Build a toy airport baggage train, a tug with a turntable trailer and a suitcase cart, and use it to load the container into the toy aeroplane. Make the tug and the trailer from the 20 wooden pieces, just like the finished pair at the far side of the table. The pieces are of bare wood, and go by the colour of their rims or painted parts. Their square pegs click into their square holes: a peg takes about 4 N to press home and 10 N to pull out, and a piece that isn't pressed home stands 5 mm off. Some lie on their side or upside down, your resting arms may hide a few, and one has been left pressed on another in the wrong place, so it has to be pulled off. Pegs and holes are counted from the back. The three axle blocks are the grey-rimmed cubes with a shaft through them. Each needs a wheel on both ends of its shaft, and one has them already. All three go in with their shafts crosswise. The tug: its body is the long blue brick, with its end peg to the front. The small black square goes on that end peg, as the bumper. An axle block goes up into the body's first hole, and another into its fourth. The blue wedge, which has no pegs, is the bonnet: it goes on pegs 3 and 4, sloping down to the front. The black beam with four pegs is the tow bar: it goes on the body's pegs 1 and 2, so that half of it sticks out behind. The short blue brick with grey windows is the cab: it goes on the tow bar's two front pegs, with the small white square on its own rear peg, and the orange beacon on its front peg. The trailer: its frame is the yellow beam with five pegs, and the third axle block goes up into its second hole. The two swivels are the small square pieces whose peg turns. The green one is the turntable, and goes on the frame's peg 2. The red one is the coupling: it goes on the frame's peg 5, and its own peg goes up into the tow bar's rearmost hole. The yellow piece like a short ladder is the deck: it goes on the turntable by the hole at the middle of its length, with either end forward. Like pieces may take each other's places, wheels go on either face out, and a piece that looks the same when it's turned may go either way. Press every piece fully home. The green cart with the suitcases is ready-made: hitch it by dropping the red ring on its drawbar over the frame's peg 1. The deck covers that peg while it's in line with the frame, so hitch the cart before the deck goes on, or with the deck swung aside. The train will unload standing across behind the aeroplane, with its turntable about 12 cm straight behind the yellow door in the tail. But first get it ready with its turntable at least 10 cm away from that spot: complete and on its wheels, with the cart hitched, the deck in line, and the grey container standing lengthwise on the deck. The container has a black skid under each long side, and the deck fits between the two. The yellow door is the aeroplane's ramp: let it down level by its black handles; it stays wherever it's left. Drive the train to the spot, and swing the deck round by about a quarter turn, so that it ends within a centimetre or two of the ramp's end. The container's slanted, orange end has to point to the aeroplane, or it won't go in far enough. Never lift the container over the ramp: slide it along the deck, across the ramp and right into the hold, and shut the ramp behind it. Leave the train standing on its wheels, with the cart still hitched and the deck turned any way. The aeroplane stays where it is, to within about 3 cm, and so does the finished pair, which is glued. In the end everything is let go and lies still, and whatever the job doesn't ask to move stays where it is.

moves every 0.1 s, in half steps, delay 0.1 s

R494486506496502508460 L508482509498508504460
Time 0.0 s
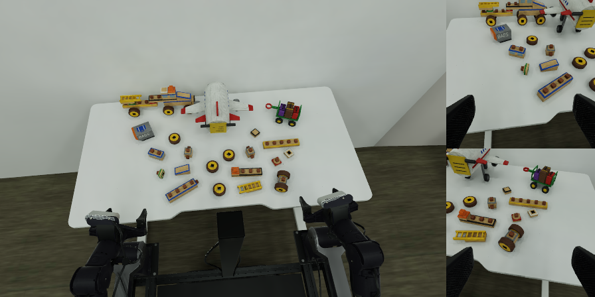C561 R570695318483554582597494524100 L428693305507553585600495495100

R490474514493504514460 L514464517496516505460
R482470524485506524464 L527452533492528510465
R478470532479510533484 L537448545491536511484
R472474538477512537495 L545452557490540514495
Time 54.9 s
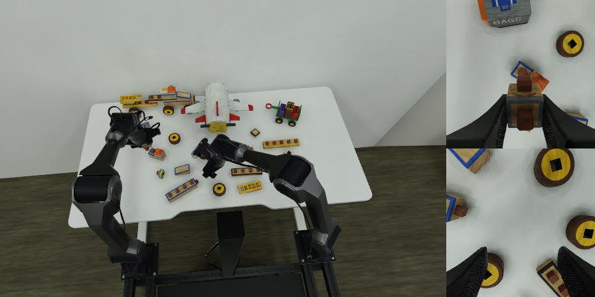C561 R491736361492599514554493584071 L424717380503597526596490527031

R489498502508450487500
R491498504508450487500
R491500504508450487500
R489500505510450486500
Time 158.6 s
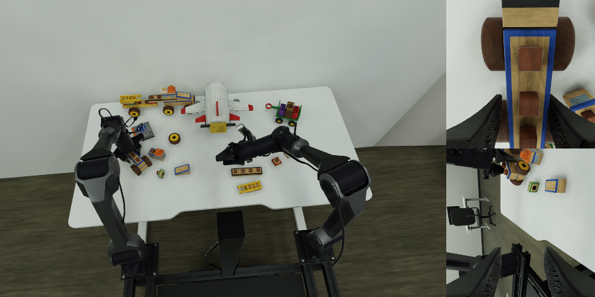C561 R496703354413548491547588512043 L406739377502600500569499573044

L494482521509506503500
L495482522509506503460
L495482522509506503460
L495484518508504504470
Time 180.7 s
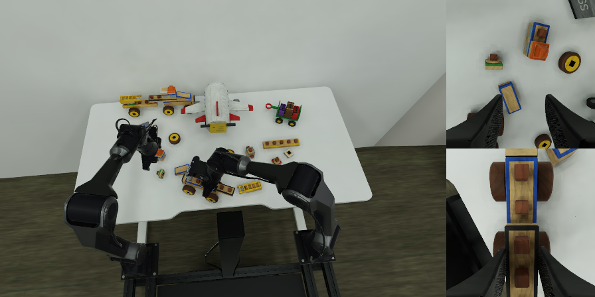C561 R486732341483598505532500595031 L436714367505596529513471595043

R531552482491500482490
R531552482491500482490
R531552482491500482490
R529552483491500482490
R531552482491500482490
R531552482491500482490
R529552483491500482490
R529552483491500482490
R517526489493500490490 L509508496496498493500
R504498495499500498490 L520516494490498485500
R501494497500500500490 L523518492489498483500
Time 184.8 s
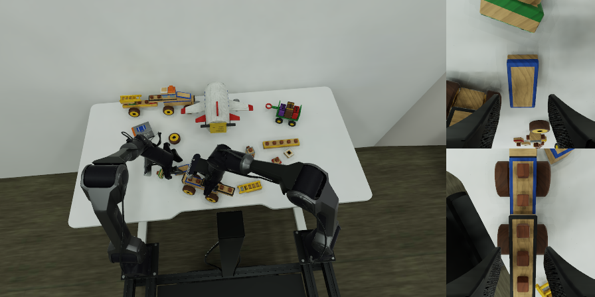C561 R487726340484599504531501595043 L454741366549587509485498599048

L513518506
L510516508
L512518507
L511518505
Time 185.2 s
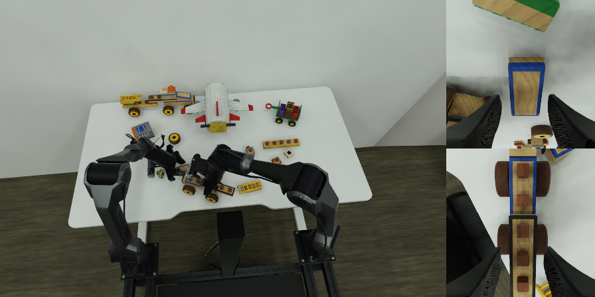C561 R487726340484599504531501595043 L456744366549587509485498599048

L511518505
L509516506
L507512507
L504508507
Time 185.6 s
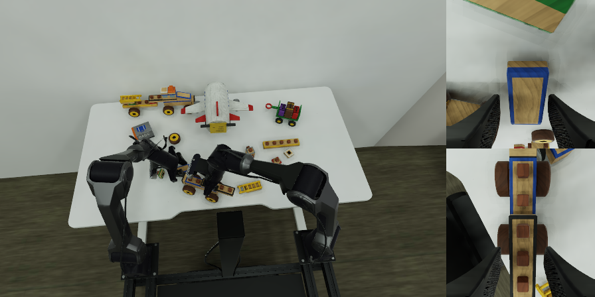C561 R487726340484599504531501595043 L458747366549587509485498599048

L503504505
L502502506
L501502504
L501502504504502502460
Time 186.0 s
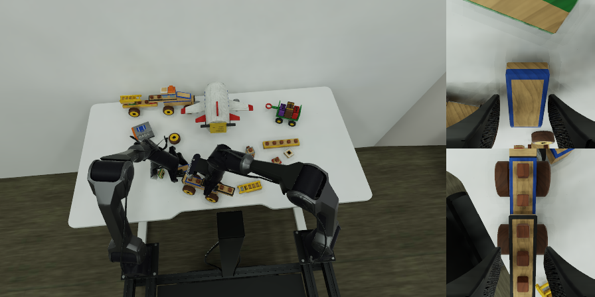C561 R487726340484599504531501595043 L458748366549587509485498599048

L502500503504502502460
L501500502501500502466
L501500502501500502470
L500500500500500500470
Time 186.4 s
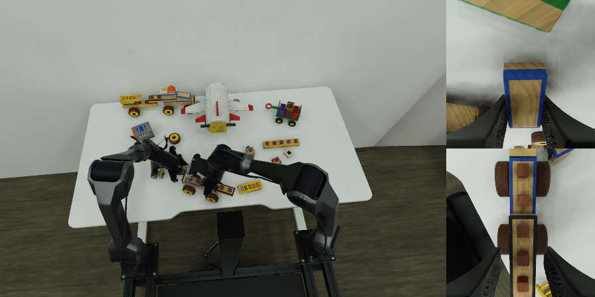C561 R487726340484599504531501595043 L458748366549587510486497599031

L502500499500502500470
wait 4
R510476512501506502500 L501474504
R518450524502510506500 L502446506501500497490
R542434549506520508500 L516412513504504492490
R559430567507526510500 L530384521507508486490
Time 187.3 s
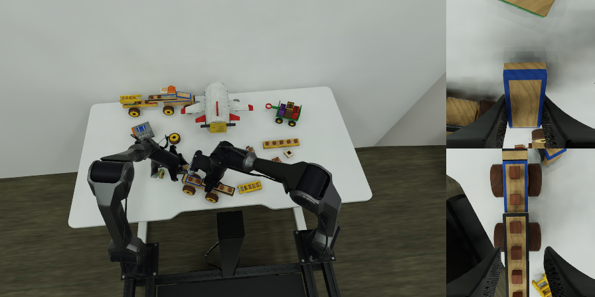C561 R489721343482598506534500594043 L459745367549587509486497599031

R565444570507528510500 L539400508503514491490
R564460563506526508500 L536424488496518501490
R561470556504526507500 L531444475491520508490
R565480551505524504500 L523444470493522507490
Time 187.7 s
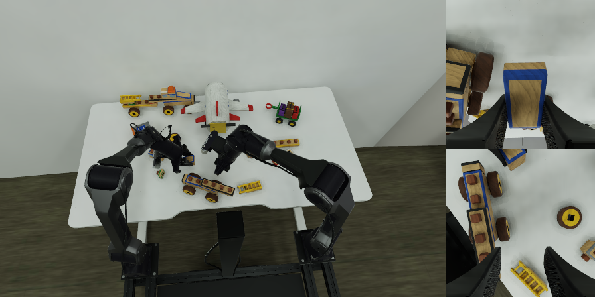C561 R499711355478597514548499588043 L465731368552585506495496600031

R566484550505526504500 L518440469496526505490
R568486549505526504500 L512438468499526503490
R570488547506526506500 L510448450501528502490
R568490544506524506500 L510460438501526502490
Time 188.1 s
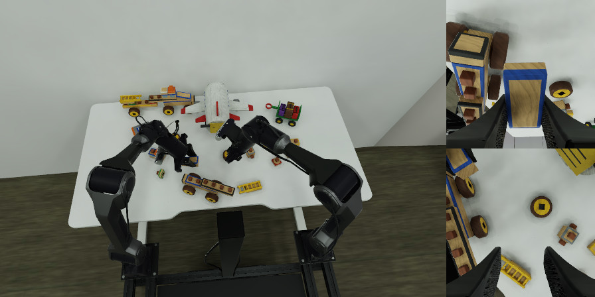C561 R510707363478596520561498580043 L470724364550587497509498600031

R559494538505522504500 L507470435501524502490
R547496531505518504500 L505478442500522500490
R537504523502514503500 L501492454500518500490
R531508518501512502500 L501500466500514500490
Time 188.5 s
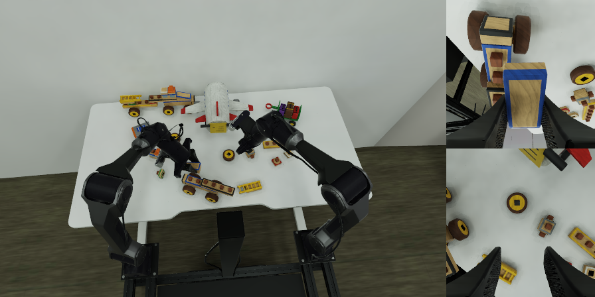C561 R520705370479594525570497572043 L472720355549587492521497598031

R524512515501510502500 L500506471500510500490
R519510511501508502500 L500504478500508500490
R517510511501506502500 L498502487
R515508509501506502500 L501500490503504498490
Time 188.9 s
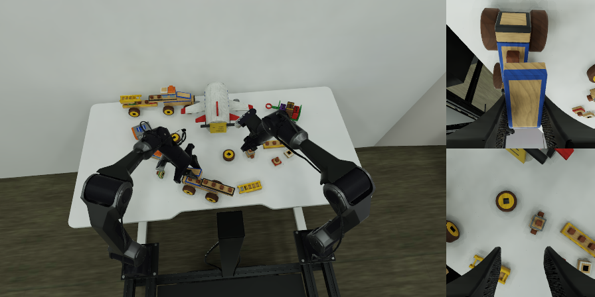C561 R525706372480594526574497568043 L473722350548587488528499596031

R513508508 L501500490
R513508508501506502500 L501500490503504498490
R509508506 L500496493
R505506504 L501494497
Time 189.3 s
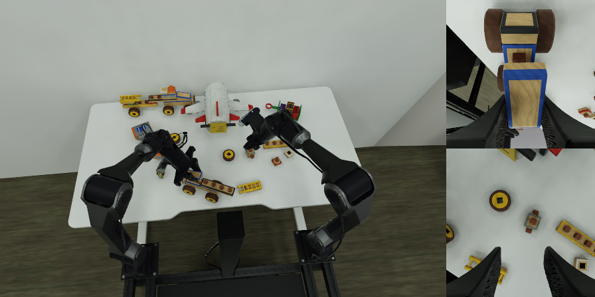C561 R527707373480594527575497565043 L473724348547587487530498595031

R501506502 L500492500
R500506500 L500490500
R498504501 L500490500
R498504501 L498490501
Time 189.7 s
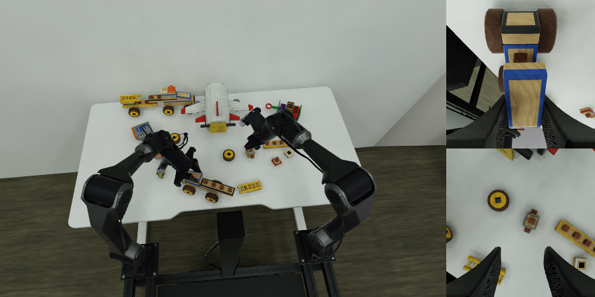C561 R528707374480594527576497565043 L474724348547587487531498595031

L498492501
L498494501
hold
hold
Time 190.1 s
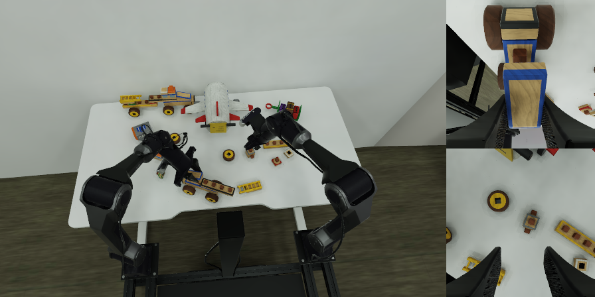C561 R528707374480594528576497565043 L474723348548587488531496595031

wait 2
L498506497498502501490
L497510495
L494516494499504503490
L494514494
L496516498
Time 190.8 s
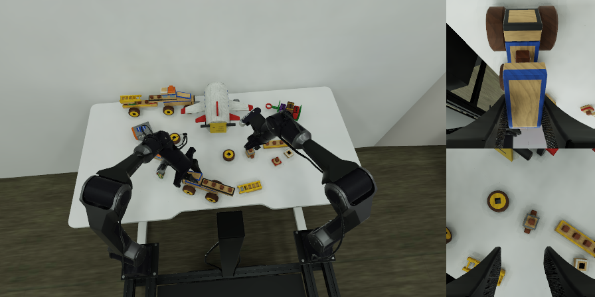C561 R528707374480594528576497565043 L474724347548587487532497595031

L498518501
L498516504
L498514504
L499512503
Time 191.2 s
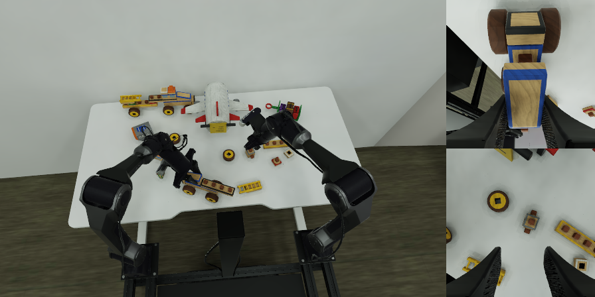C561 R528707374480594528576497565043 L473725347547587487532496595031

L499512503
L499510503
L499510503
L499508503
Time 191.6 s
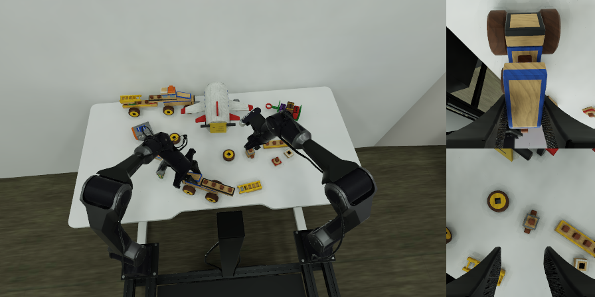C561 R528707374480594528576497565043 L473725347547587487532497595031

L499506503
hold
hold
hold
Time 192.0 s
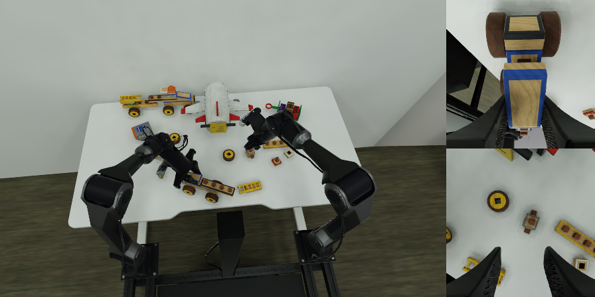C561 R528707374480594528576497565043 L473726347547587487532497595031

hold
L502498499
hold
L502502499
L501506502
L500510500
L500512500
L501510497
L499508496
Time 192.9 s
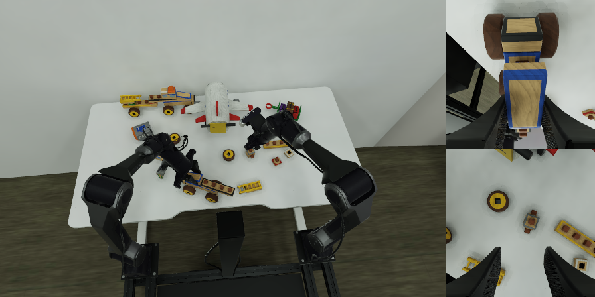C561 R528707374480594528576497565043 L473727347547587487532496595031

L499508496
L499508496
L499508496
L498508497
L498508497
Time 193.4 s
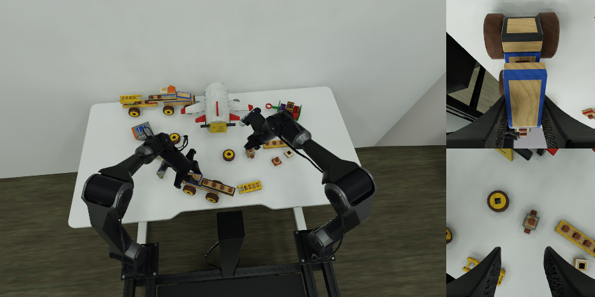C561 R528707374480594528576497565043 L474727347547587487532496595031

L497506499
L497506499
hold
hold
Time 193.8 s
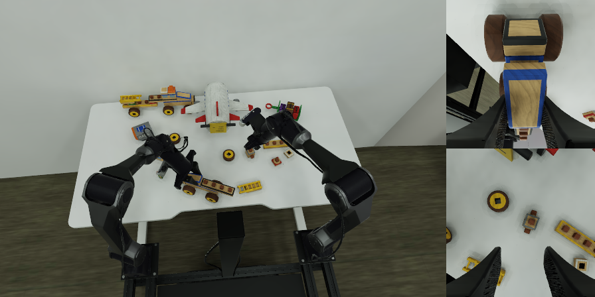C561 R528707374480594528576497565043 L473728347547587487531497595031

L496506498498502501490
L494514494498502504490
L495514496
L493520493495500503490
L492524491493500504490
L491528489493500504490
L490532488492500506490
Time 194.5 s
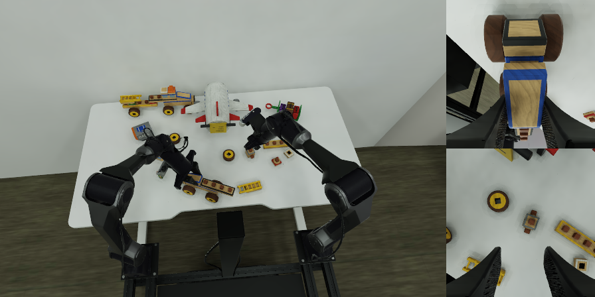C561 R528707374480594528576497565043 L473728347547587487532497595031

L489536483492500506490
L488538482490500507490
L491534482492500506490
L490532485492500506490
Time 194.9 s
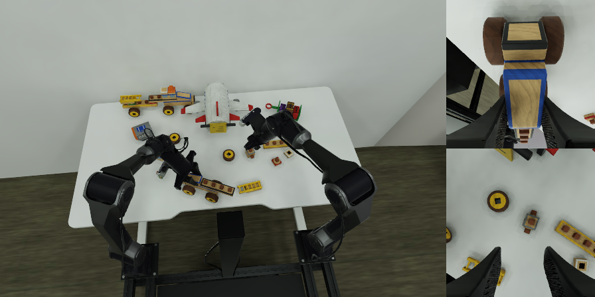C561 R528707374480594528576497565043 L473729347547587487532498595031

L488532486492500506490
L488532486492500506490
L490532485492500506490
L490532485492500506490
L490532485492500506490
L490532485492500506490
L490532485492500506490
L498512494496500501490
L506492501501500497490
L504496499499500498514
L501500497499500498513
L502500499499498498510
hold
L503496501
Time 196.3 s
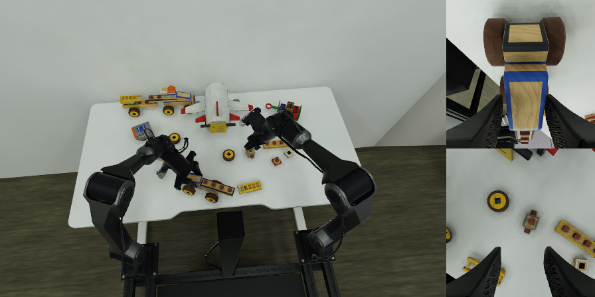C561 R528707374480594528576497565043 L473730347547587486532498595042

L503496501
L489472505
L475448509502498499500
L459444510505498511500
L449446510509498525500
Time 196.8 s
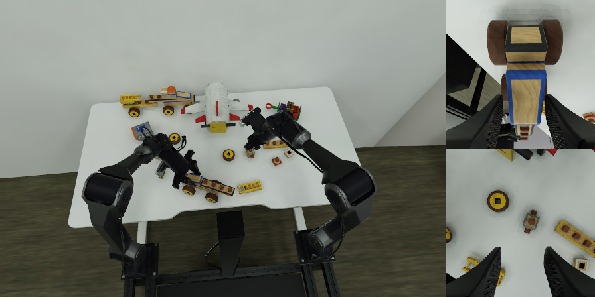C561 R528707374480594528576497565043 L471727348547587487531498595042

L437474513510494537507
L428494514510494544507
L424510519511492546500
L423514525514492546500
